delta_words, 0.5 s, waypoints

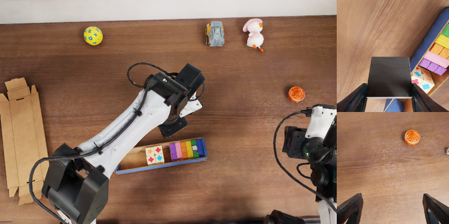R 338 706 222, 8 75 65, 99 0 -12, 68. L -9 761 269, -6 99 13, 55 14 -83, 50. Camera 896, 0 93 37, 100 0 0

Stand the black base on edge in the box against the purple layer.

R open 1 L right 8 up 1 near 65 tipnear 15 cw 22 tipleft 18 close 5
